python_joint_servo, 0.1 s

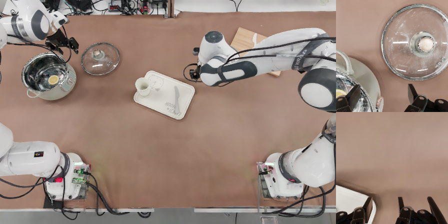R joints 29 24 9 -119 -7 144 47, 457 -158 68, -1 0 -100, -5 -100 0, 43. L joints 4 13 -2 -120 -3 134 2, 575 546 162, 2 -4 -100, 5 -100 4, 75. Camera -87 11 1048, 35 1 -94, 0 -100 -1
right.servo_j([0.500, 0.415, 0.165, -2.081, -0.125, 2.508, 0.820])
right.gripper.move(0.043)
left.servo_j([0.066, 0.221, -0.034, -2.092, -0.061, 2.342, 0.038])
left.gripper.move(0.075)

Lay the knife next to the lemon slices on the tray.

right.servo_j([0.432, 0.366, 0.152, -2.127, -0.117, 2.510, 0.727])
right.gripper.move(0.044)
left.servo_j([0.009, 0.299, -0.046, -1.973, 0.009, 2.287, -0.035])
left.gripper.move(0.074)
